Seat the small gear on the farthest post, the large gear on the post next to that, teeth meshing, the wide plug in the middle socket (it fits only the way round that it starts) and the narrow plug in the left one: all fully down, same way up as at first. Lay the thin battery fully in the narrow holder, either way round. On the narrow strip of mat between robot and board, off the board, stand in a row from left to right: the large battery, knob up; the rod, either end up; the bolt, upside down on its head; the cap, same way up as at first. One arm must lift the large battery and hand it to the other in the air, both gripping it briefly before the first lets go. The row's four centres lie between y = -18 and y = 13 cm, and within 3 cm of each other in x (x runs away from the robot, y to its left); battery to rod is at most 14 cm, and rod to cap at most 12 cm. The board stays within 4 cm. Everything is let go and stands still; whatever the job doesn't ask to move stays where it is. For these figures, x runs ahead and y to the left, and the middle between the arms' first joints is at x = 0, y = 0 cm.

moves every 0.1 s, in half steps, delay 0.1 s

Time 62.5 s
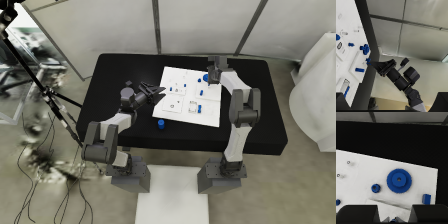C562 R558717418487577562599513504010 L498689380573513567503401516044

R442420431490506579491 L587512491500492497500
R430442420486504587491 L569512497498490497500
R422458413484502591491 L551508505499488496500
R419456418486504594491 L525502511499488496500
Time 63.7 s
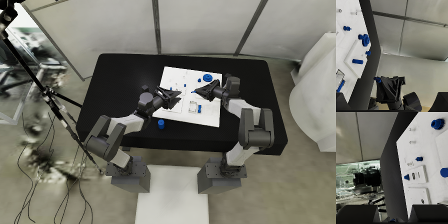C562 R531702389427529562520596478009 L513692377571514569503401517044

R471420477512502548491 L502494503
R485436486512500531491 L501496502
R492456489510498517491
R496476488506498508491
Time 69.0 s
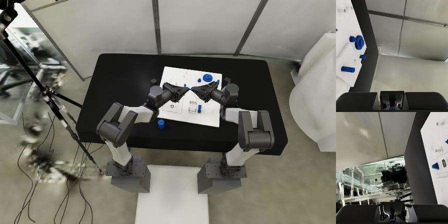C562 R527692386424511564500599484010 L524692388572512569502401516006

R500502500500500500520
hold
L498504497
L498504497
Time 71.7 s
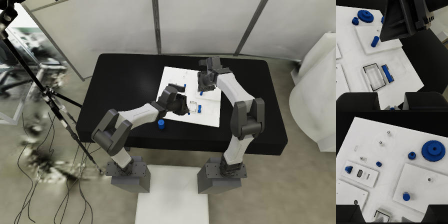C562 R544713397483587546598509518030 L524718365568560542569466436006

R534510527502500479500 L484546475542532561495
R522500524505500489500 L485544472532524548495
R514494519504500495500 L485540469526516536495
R509494516 L484540475516508523495
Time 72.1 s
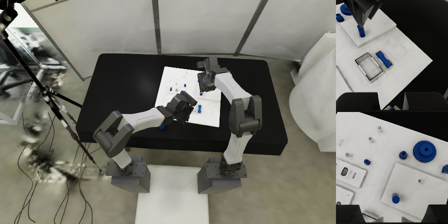C562 R547715398489588546598502519030 L524724358560568542562494422006

R508494514 L481540477509502516495
R508494514 L490528493507500507495
R506494515 L500518503507498500495
R507496513 L507512510508498497495
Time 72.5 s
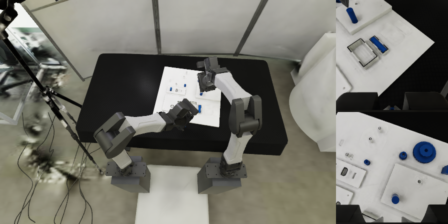C562 R547715399490588547598501519030 L521730354554573542561500421006

R506500508 L510514510506500495495
R504502502 L509518509505500496495
L508524504
L505524504
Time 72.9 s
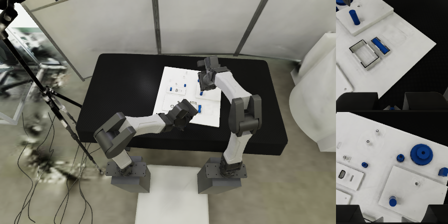C562 R548715400491588547598501519030 L521731355556570544562500421006

L505524504
L505518504
L505516504
L504516502
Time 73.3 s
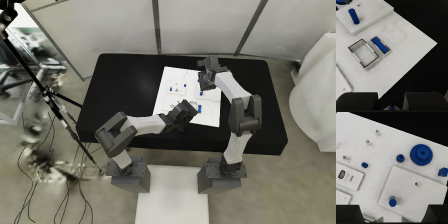C562 R548715400491588547598500519030 L521731355556570544562500421006

L504516502
L501516502
L500510500
hold
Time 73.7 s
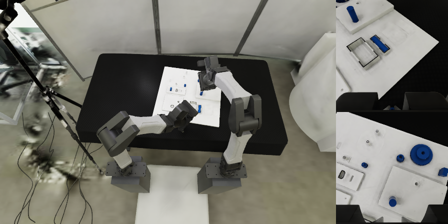C562 R548715400491588547598500519030 L521734355555571544562500422006

hold
hold
hold
hold
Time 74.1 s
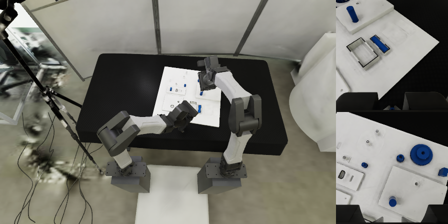C562 R548715400491588547598500519030 L522734355556570544562501421006

hold
R500504503 L500500500500500500525
R501510504 L500500500500500500525
R497520510 L499494498500500500522
R493530515502500499500 L496490498
R492538523 L490476493
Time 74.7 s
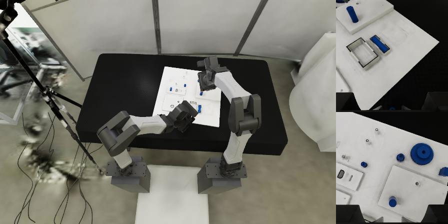C562 R548717400491588546598500518030 L522734355556570544562501421030

R494542529 L483460487
R494542529 L473432487
R494538526 L467414489
R495530524 L442406495498504501500
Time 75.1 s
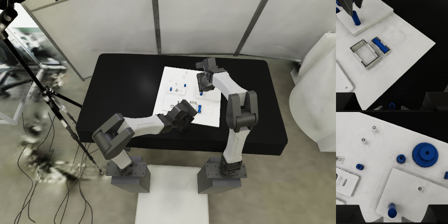C562 R547723403491589545598500518030 L519727353556570545561501421030

R495526521 L424404503497510502500
R496520518 L385412511495516506500
R496518515 L361424509494524509500
R495514511 L345438501493532510500
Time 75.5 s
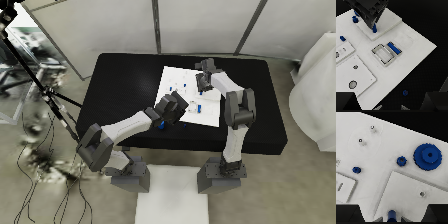C562 R547726406491588546598500518030 L503712359556569546562503421030

R496512508 L341446491490540510500
R497508507 L355448484489544508500
R498508504 L369446479489546505500
R498508504 L401452473491542501500
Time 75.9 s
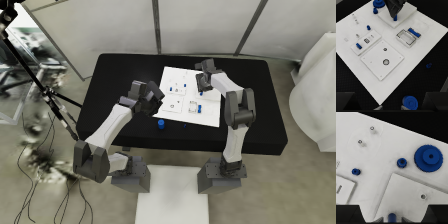C562 R547727406491588547598500518030 L475704364555573540555505416030

R498508504 L426464469490538500500
R498508501 L461480466490530497500
R498508497 L484484467492524496500
R498508494 L501486474495516494500
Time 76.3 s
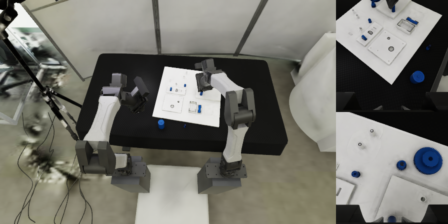C562 R547727407491587548598500518030 L464701362557576531544503410030

R499504496 L506484484498510494500
R498502497 L507482493500506493500
L505482496501504494500
L504480499501502494500
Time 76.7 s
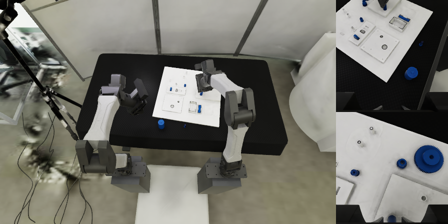C562 R547728407491588548598500518030 L464701360559576527540502408030

L503480500501500494500
L503484500
L503492498
L502498496
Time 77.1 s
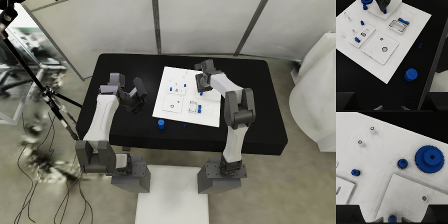C562 R546728407491588548598500518030 L465699361561575528540502408030

hold
hold
hold
hold
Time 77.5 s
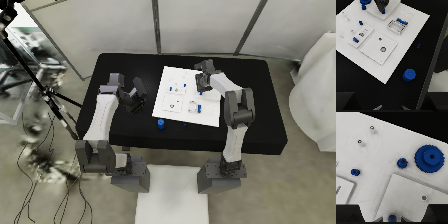C562 R546728406491588548598500518030 L465699360561575527540501408030

R500498500500500500470
R500498500500500500470
R501498502500500500484
R500498500500500500488
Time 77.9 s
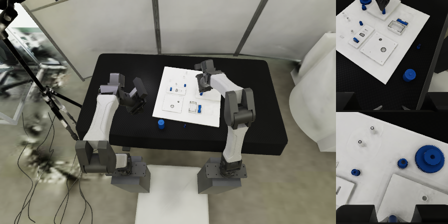C562 R546728406491588548598500518013 L465699360561575527540501408030

R500498500499500498488
R500498500500500500488
R500496500
R500492500
R500478500
R499466498
R492448489500498500490
R486434481500496500490
R463430453501486502490
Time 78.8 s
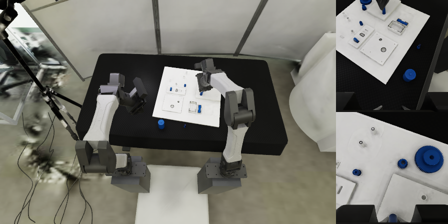C562 R546726406492588547598499519013 L465699360561574527540501408030

R445426424501476502490
R418440386500462503490
R404460367500452503490
R401482359500446503490
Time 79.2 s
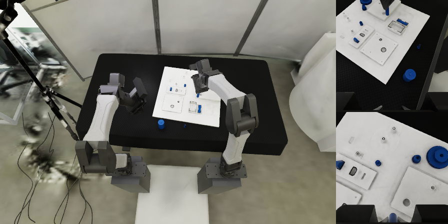C562 R535717393486588546595498532013 L465699360561574527540501408030

R401488359500446503490
R404488370501448504490
R405484381504450505490
R416492398505458506490
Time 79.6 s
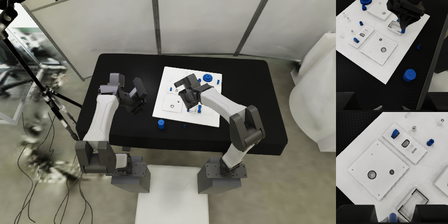C562 R519718370475589538582498557013 L465699360561574527540501408030

R428504411505468506490
R447516437505480506490
R460520458506490508490
R470516479507498510490
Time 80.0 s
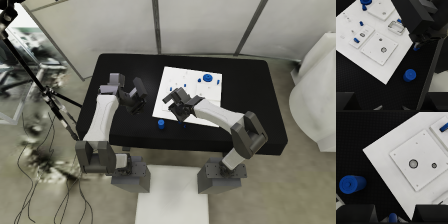C562 R510723356470590532571499570013 L465699360561574527540501408030

R475510493507504510490
R481504504509504509490
R485502511509504509490
R491508509506504508490
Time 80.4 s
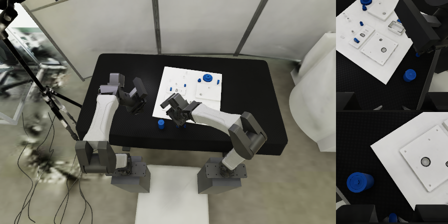C562 R508726354468589533571499570013 L465699360561574527540501408030

R495512506505502506490
R494512505504502505490
R493510507
R493508507
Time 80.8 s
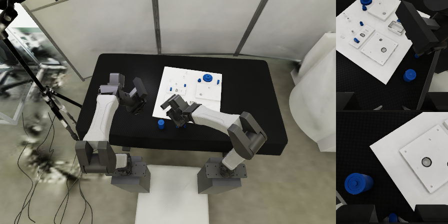C562 R508728354468588534571499570013 L465699360561574528540501408030

R495508504
R497506502
R497504502
R497502502
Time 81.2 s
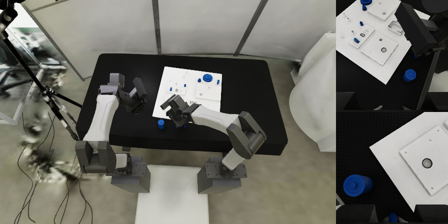C562 R507728354467588534571499570013 L465699360561574528540501408030

R497502502
hold
hold
hold
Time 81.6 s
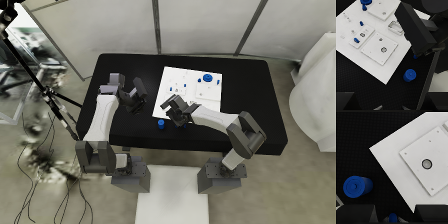C562 R507728355467588535572499570013 L465699360561574528540501408030

hold
R500502500500500500515
R502500499500500500515
R502500499500500500515
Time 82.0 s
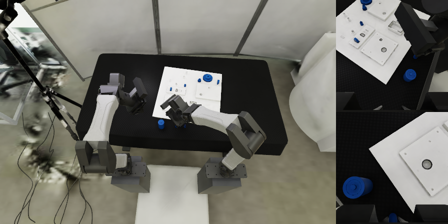C562 R507729355467587535572500569021 L465699360561574528540501408030

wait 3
R502494499
R502488499
R504476495
R509462491
R515448504500502500500
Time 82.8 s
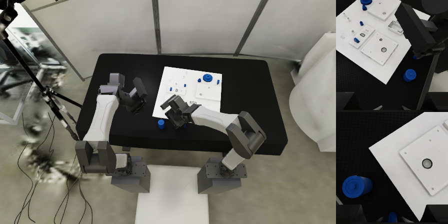C562 R508729354467588534572500569028 L465699360561574528540501408030

R518432519501506502500
R523432560505512504500
R532442588505518504500
R541460618505524504500
